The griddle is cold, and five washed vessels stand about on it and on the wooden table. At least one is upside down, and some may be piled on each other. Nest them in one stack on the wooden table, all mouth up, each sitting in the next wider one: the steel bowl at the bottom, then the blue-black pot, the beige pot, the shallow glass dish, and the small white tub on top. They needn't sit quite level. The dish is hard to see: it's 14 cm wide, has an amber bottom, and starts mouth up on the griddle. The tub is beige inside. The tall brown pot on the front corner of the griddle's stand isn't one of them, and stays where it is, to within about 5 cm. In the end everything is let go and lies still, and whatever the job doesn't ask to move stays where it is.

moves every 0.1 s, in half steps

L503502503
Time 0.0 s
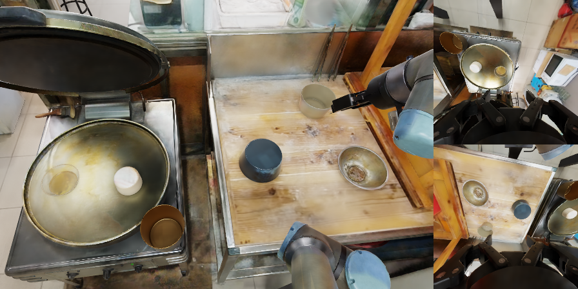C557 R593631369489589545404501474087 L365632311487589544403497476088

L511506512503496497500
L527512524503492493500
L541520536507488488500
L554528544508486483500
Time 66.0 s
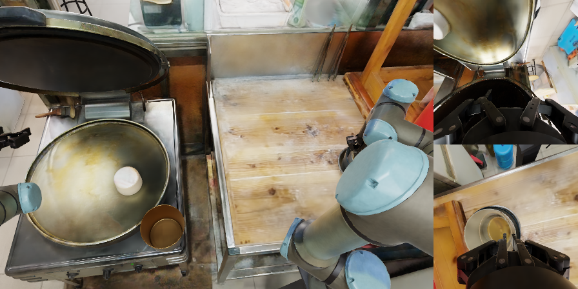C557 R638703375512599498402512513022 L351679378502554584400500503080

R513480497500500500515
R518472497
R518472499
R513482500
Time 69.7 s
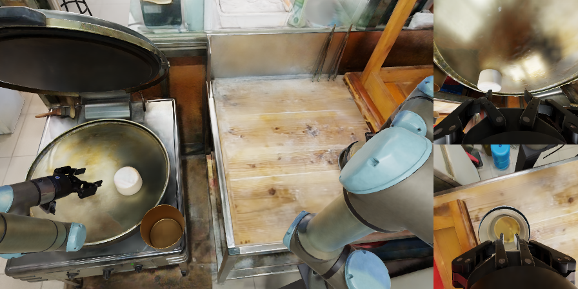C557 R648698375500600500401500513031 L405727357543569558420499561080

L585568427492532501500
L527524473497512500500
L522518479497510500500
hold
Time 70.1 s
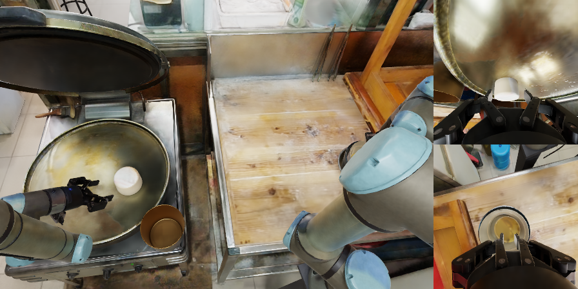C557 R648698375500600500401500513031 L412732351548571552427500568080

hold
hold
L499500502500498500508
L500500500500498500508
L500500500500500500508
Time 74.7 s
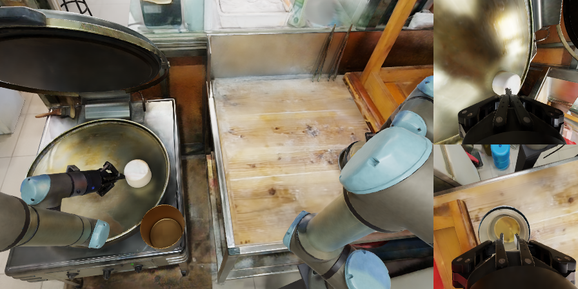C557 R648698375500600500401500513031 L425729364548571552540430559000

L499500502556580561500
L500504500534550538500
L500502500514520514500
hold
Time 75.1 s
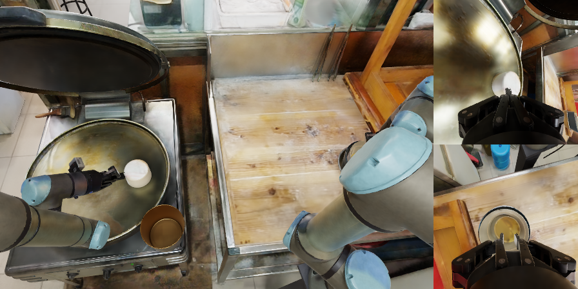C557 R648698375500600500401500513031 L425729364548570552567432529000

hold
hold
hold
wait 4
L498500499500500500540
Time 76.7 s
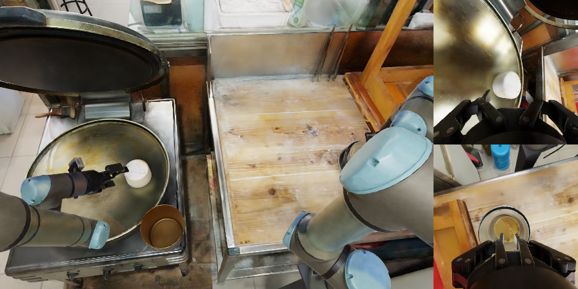C557 R648698375500600500401500513031 L425730364548571552568432530088

hold
hold
hold
hold
L504504498503504505500
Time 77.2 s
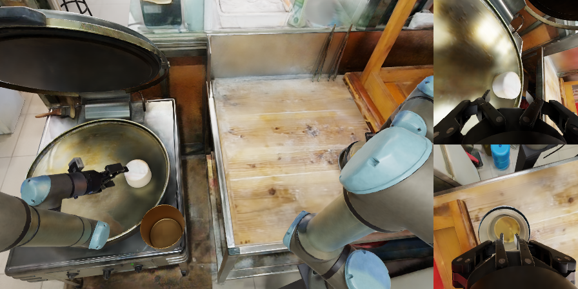C557 R648698375500600500401500513031 L425730364548571552568433529088

L508510493510512519500
L513516487522522536500
L515520479532532552500
L516514474538540561500
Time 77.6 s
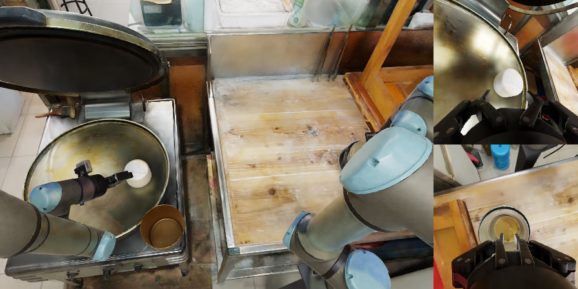C557 R648698375500600500401500513031 L427732361538573557585448508088

L513510472537542569500
L509502474537542569500
L505492475535538562500
L501490480527530550500
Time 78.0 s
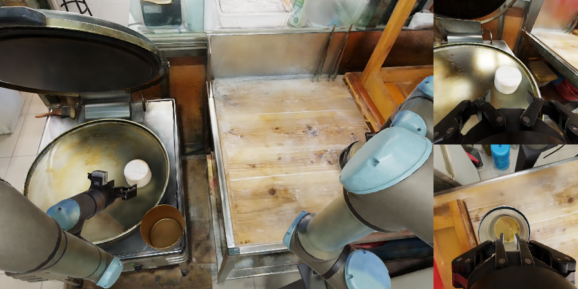C557 R648698375500600500401500513031 L429732357524572565597489477088

L500492487516518531500
L499496494507508513500
hold
hold
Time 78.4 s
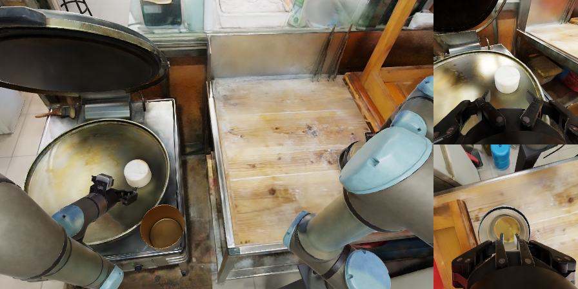C557 R648698375500600500401500513031 L429731355521570568596500471088

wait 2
L506514521
L521544566
L531572605
L524570594
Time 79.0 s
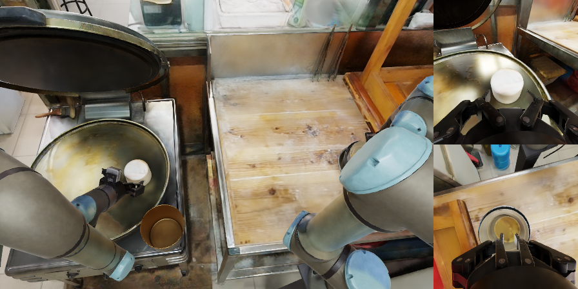C557 R648698375500600500401500513031 L433740368521570568596500471088

L511538547
L503510513
hold
hold
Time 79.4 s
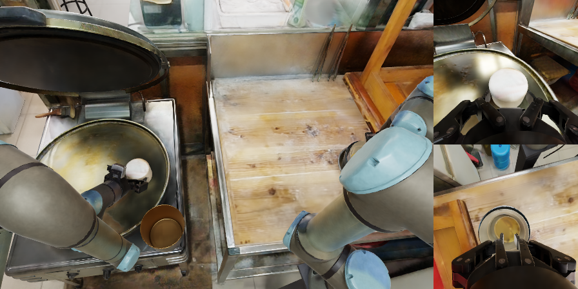C557 R648698375500600500401500513031 L434743371521571568596500471088

hold
hold
L499498502500500500484
L499498502500500500484
L499498502500500500485
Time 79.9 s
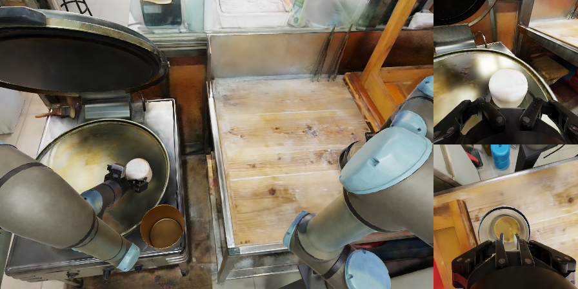C557 R648698375500600500401500513031 L434743371521571568596500471087

L499500502500500500486
L500500500500500500486
L500500500500500500486
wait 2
L498490499
L498478499
L500468500
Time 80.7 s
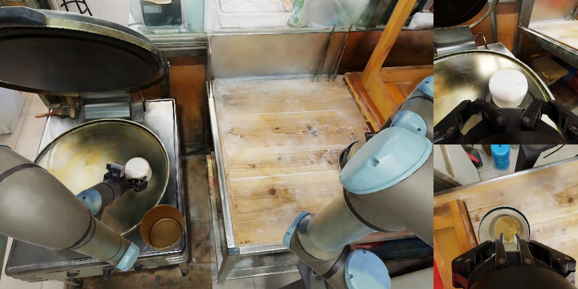C557 R648698375500600500401500513031 L434740371521571568596500471087

L500468500
L500468500
L500468500
L500470500
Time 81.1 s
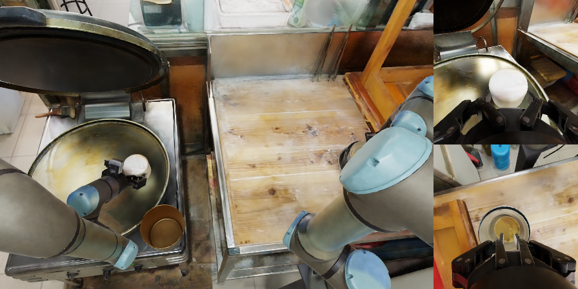C557 R648698375500600500401500513031 L434734371521571568596500471087

L500474500
L500476500
L500478500
L500478500
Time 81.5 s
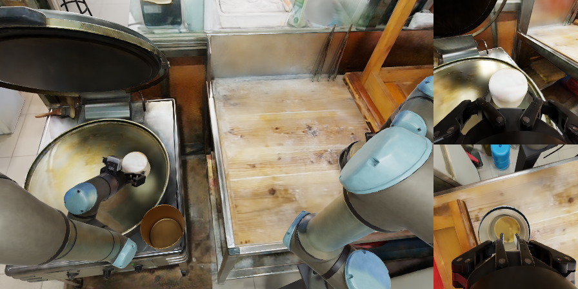C557 R648698375500600500401500513031 L434731372521571568596500471087

L500478500
L500484500491468470490
L500492500481436441490
L498500499476414419490
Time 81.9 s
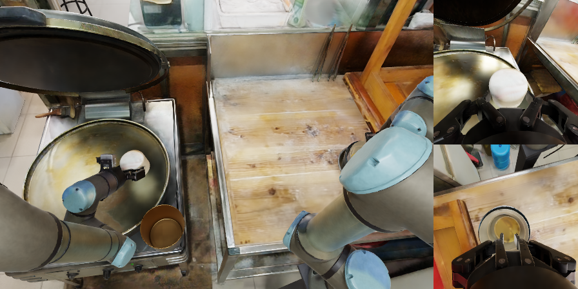C557 R648698375500600500401500513031 L434728372520571568597476497087

L500500500476416419490
L503500500476416419490
L500502500475416420490
L500500500476416419490
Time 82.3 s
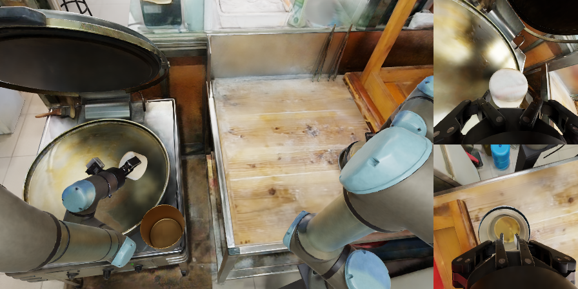C557 R648698375500600500401500513031 L434728371520571567560437549087

L502498501477416420490
L502498501476414419490
L500502500475414420490
L500500500476416419490
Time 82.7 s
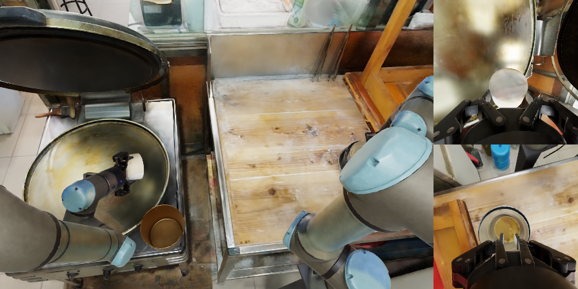C557 R648698375500600500401500513031 L433728371520571568498432573087

L502500501476416419490
L500500500486448447490
L500502500494478479490
hold
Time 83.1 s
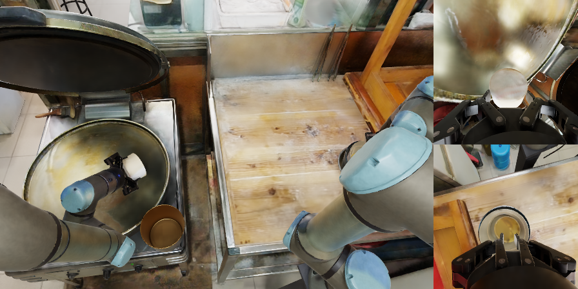C557 R648698375500600500401500513031 L433728371520571568449448569087

hold
hold
L528490513503502493490
L600462542508506471490
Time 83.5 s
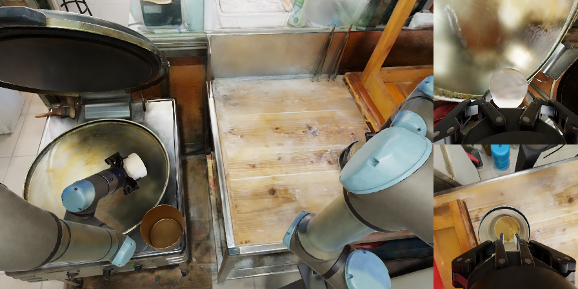C557 R648698375500600500401500513031 L437726373523569568448449569087

L697424572514512444490
L781382579516522417490
L700414546510516444490
L716396523508524437490
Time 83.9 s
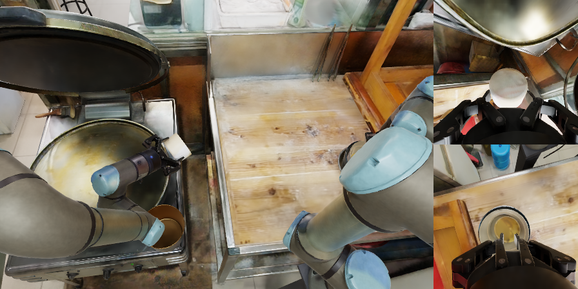C557 R648698375500600500401500513031 L477709384554547569438467571087

L750370497504536428490
L718386494505532437490
L687396463500536446490
L677394440499540448490
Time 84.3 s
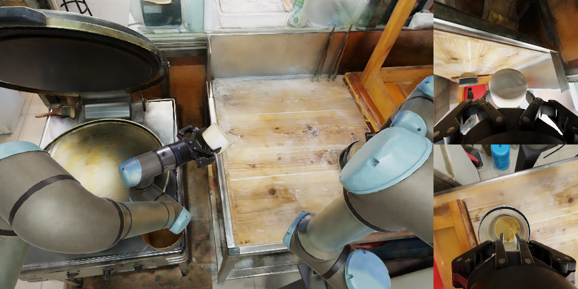C557 R648698375500600500401500513031 L516688381582519555446489584087

L704378420498550442490
L620428438498532465490
L550472471499514486490
L511496493
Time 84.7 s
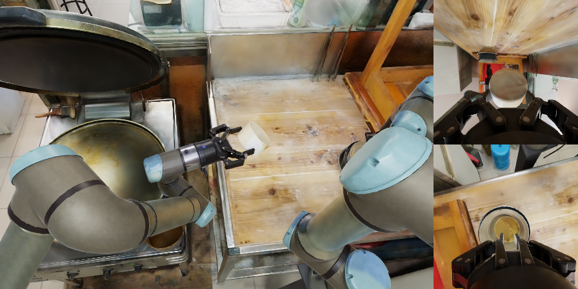C557 R648698375500600500401500513031 L537675372592500538462500592086

hold
hold
hold
R485500506501498506500
R444502519500488516500
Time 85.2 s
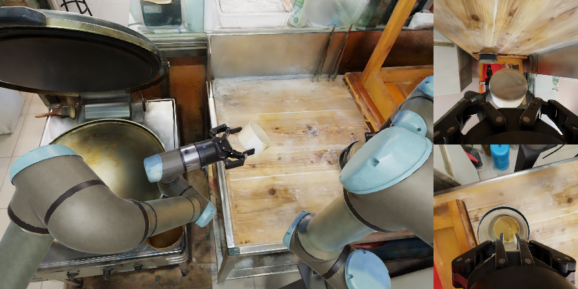C557 R646698375498600500401498512031 L537675372592500538462500592086

R387498535499476530500
R331490543496466543500
R290476540494460555500
R261462528494458562500
